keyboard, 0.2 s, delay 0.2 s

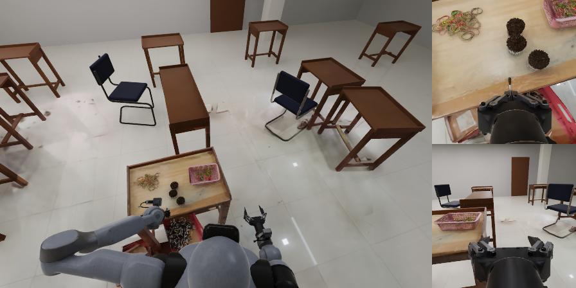R 236 1113 473, -12 27 96, 99 0 13, 90. L -301 1188 459, -2 91 41, 100 0 4, 3. Camera 1427, 1 75 66, 100 -1 0

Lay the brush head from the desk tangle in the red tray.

L> d23 f1 s19 e1 x3
